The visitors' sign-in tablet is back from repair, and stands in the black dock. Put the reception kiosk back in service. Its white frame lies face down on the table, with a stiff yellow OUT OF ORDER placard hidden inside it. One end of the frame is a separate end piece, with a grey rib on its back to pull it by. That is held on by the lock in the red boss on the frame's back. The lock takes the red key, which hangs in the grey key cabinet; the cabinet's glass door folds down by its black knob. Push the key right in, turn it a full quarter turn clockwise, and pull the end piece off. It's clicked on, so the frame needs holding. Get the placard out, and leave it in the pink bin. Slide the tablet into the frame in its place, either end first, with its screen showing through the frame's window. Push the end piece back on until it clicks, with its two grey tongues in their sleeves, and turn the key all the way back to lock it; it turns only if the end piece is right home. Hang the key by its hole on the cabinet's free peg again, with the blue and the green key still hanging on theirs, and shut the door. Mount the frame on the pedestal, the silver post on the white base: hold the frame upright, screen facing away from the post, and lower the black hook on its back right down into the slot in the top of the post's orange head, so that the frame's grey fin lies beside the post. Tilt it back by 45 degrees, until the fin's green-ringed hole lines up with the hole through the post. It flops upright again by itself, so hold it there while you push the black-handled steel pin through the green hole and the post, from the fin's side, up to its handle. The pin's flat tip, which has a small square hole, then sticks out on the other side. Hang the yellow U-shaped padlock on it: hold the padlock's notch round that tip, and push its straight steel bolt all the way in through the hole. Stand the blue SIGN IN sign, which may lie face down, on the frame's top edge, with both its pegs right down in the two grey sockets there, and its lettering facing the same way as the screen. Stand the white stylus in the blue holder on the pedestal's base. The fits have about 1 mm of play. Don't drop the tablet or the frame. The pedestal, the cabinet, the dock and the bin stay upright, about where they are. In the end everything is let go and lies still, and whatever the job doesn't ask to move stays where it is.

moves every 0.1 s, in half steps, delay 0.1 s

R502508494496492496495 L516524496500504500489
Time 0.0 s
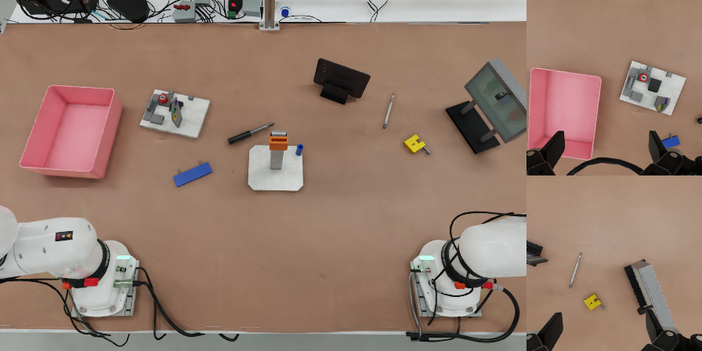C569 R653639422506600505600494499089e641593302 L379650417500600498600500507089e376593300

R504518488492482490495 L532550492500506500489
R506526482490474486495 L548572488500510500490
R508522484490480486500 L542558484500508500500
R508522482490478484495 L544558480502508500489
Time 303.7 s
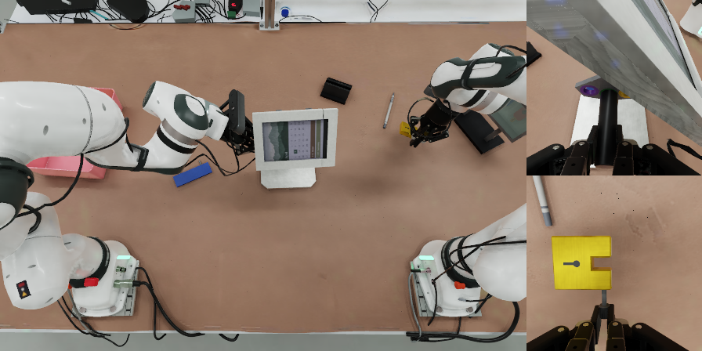C569 R624738372474592472590513457012e634593303 L501715361573569499505494400023e398594293

R452490510470550502490 L504498498
R450490510470550502490 L504498498
R450490510470550504490 L504498498
R450488508468548504490 L504498498
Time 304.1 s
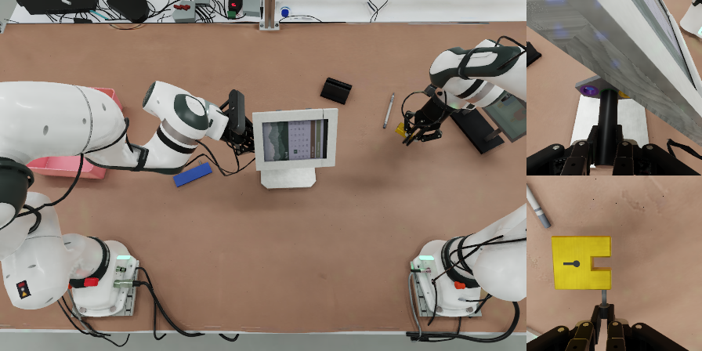C569 R617736372465588468576507435012e631595306 L501715361573569499505494400023e398594293

R452488508468548504490 L504498498
R452486510466548504490 L504498498
R452486510466548504490 L504498498
R452486510466548506490 L504498498
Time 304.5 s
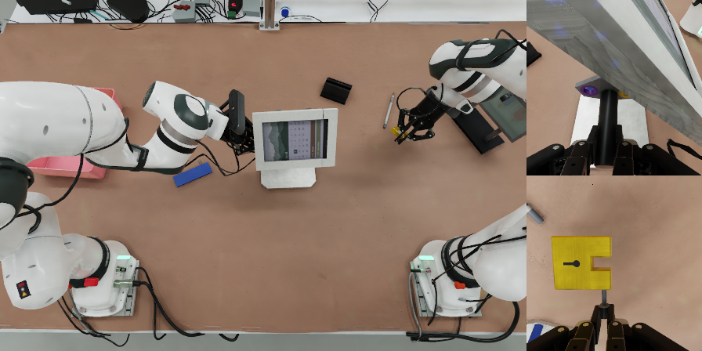C569 R611734372456583465560498420012e629596308 L501715361573569499505494400023e398594293

R452486510466546506490 L504498498
R452486510464546506490 L504498498
R452486510462546506490 L504498498
R452486512462546508490 L504498498
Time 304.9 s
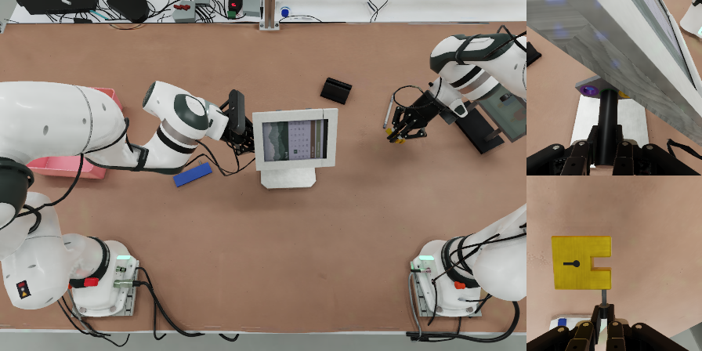C569 R603731372445575464538484409012e627597310 L501715361573569499505494400023e398594293

R452486512462544508490 L504498498
R452486510460544508490 L504498498
R450484510460542510490 L504498498
R448484510460542510490 L504498498
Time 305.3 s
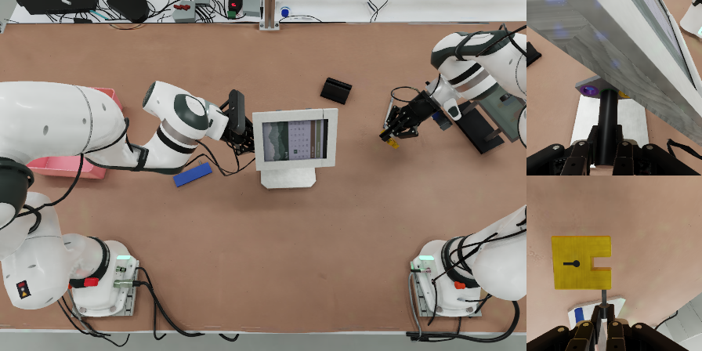C569 R595729373435567464518468407012e626599312 L501715361573569499505494400023e398594293

R448482512458542510490 L504498498
R448482512458540510490 L504498498
R448482510456540512490 L504498498
R448482512456540514490 L504498498
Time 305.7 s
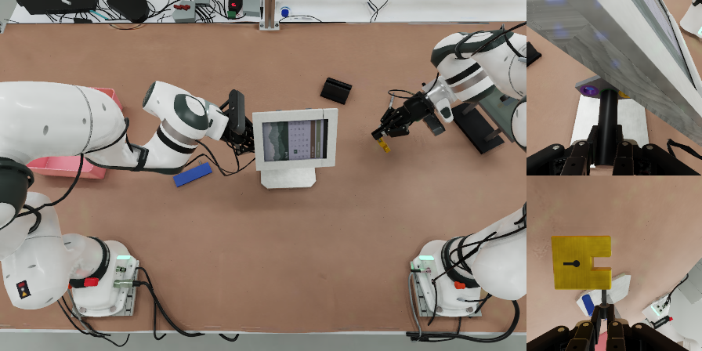C569 R588726374425557467501451413012e624600314 L501715361573569499505494400023e398594293

R450482510456538514490 L504498498
R450482508456538516490 L504498498
R450482506456536516490 L504498498
R450482504456534516490 L504498498
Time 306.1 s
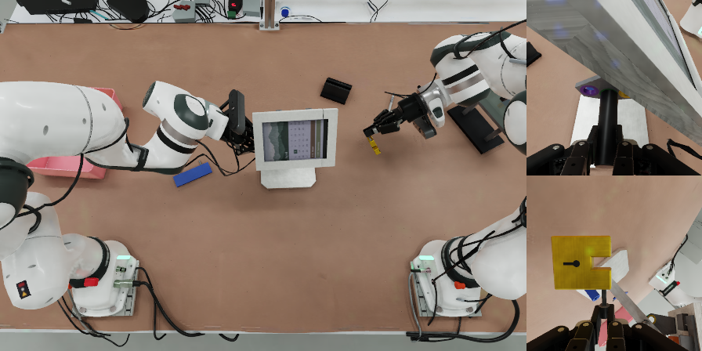C569 R580724375416547471489434426012e623601316 L501715361573569499505494400023e398594293

R454482504456532516490 L504498498
R456480504458530518490 L504498498
R456480504458530518490 L504498498
R458480504460528518490 L504498498
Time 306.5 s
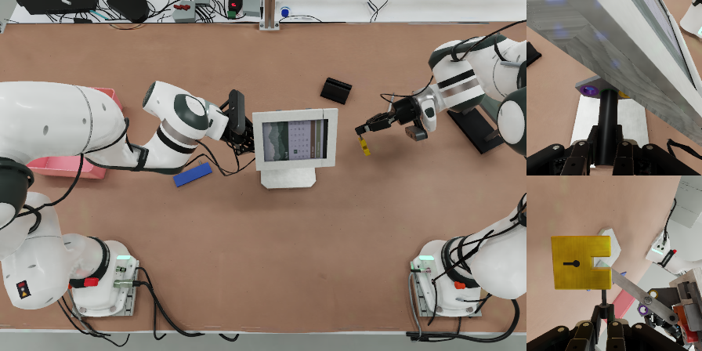C569 R573722375410536476484420442012e622602318 L501715361573569499505494400023e398594293

R460482504460526518490 L504498498
R462482504464524518490 L504498498
R472484504470520516490 L504498498
R476486502474516516490 L504498498
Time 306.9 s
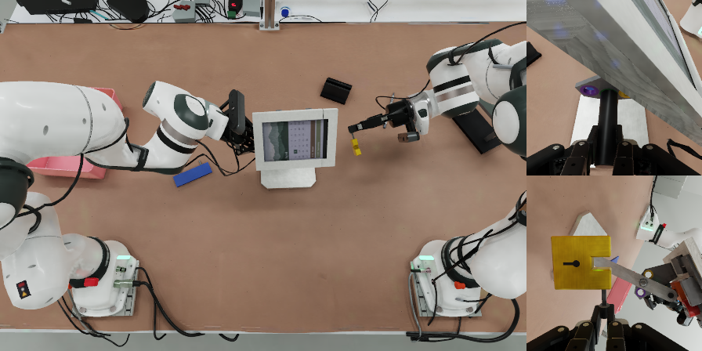C569 R568720376406528480483412456012e621603319 L501715361573569499505494400023e398594293

R480486502476514514490 L504498498
R482486504478514514490 L504498498
R486488504482512512490 L504498498
R486488504482512512490 L504498498
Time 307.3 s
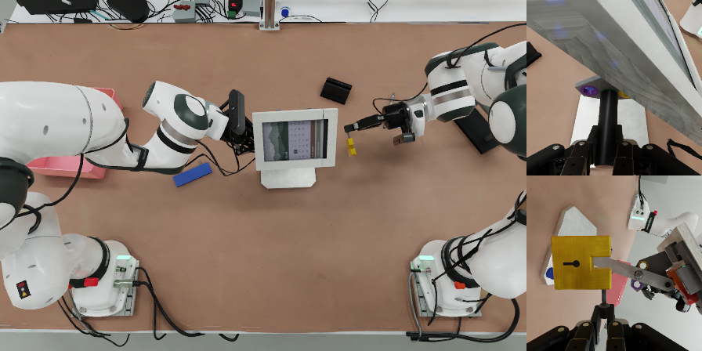C569 R564719376404522483485407466012e620604320 L501715361573569499505494400023e398594293

R484486504482512512490 L504498498
R486486504482510512490 L504498498
R490488502486508512490 L504498498
R494490502490506510490 L504498498
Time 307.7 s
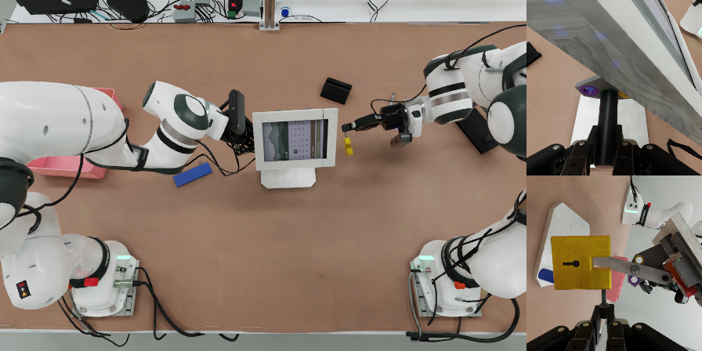C569 R562718376403519485486405471012e620605320 L501715361573569499505494400023e398594293

R498492504492506508490 L504498498
R500494504492506508490 L504498498
R500492504494506508490 L504498498
R500492504494506508490 L504498498
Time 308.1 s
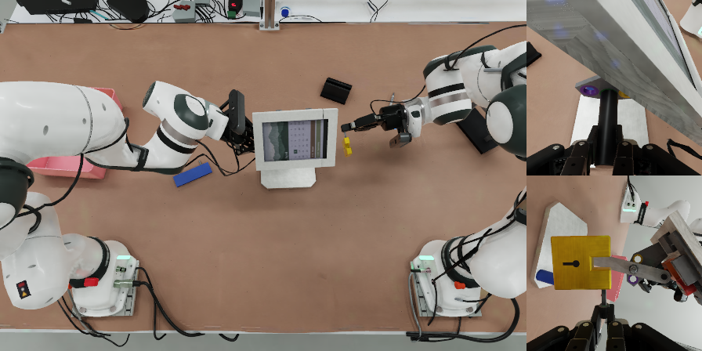C569 R562718376403518485486405472012e620605321 L501715361573569499505494400023e398594293

R500494502494504506490 L504498498
L504498498
L504498498
L504498498
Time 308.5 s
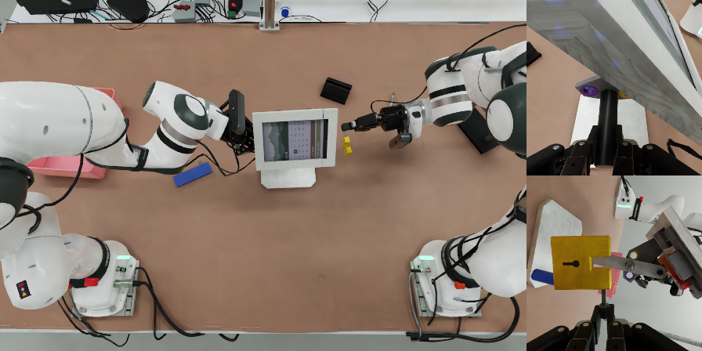C569 R562717376402515487489404475012e620605322 L501715361573569499505494400023e398594293

L504498498
L504498498
L504498498
L504498498
R492498502496502502490 L504498498
R484494502490506504490 L504498498
R478494502484508508490 L504498498
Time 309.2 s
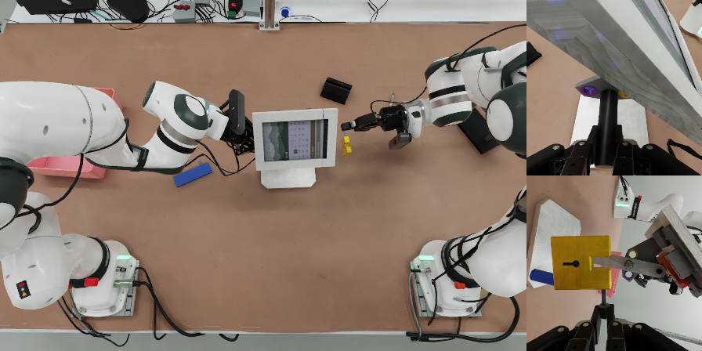C569 R561717377402513488490403477012e620605322 L501715361573569499505494400023e398594293

R476494498482508510490 L504498498
R478496496480508510490 L504498498
R478498498480508510490 L504498498
R480496500480508510490 L504498498
